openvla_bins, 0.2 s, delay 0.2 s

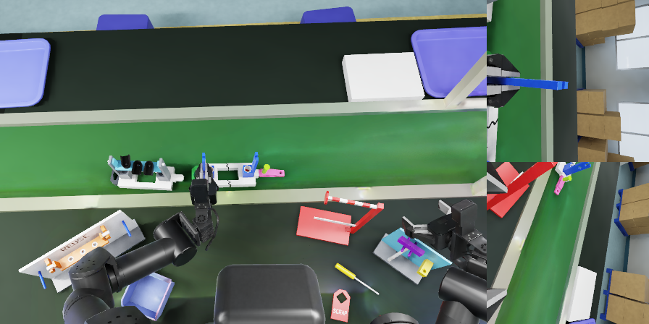R 468 127 1022, -32 -47 82, 92 -36 15, 107. L -126 22 1229, -5 -79 62, 100 -4 3, 10. Camera 1252, -2 -38 -92

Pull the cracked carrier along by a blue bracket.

128 128 128 128 128 128 255 128 128 128 129 128 128 0
